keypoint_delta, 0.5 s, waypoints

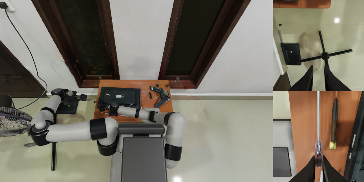R -186 1156 518, -17 99 0, 0 0 100, 10. L -440 968 516, 0 100 1, 0 1 -100, 17. Camera 1191, 0 84 54, 100 -1 0

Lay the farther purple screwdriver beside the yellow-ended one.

R500513498500499507501499494 L500500500500500496500500505
